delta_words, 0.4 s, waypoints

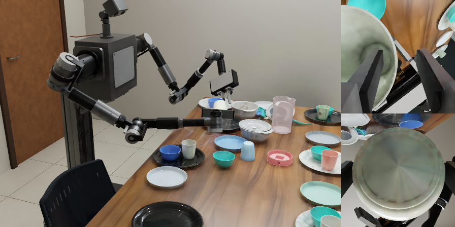R 252 662 1805, 19 34 92, -98 -1 20, 65. L 293 616 1857, 6 67 -74, 72 -54 -43, 25. Camera 907, 0 34 94, 100 0 0

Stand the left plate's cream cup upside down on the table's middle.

R left 4 up 12 near 16 tipaway 0 close 20 L right 2 up 20 away 8 tipaway 0 open 1
